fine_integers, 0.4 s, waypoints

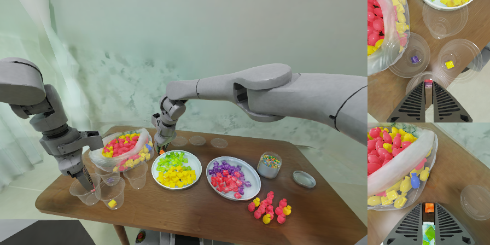R 370 133 29, 33 21 -92, 65 -75 6, 29. L 115 359 78, 4 -5 -100, -82 -58 0, 18. Base. Camera -241 26 555, 86 -2 -50, -1 -100 2
36976,13257,2886,-28018,-10650,-6031,2866,11499,35939,7791,27652,-14360,845,1772,0,0,0

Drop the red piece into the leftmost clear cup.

36998,13253,2421,-28014,-10651,-6039,3036,11344,36037,6208,27643,-14378,778,1253,-1,-2,-2
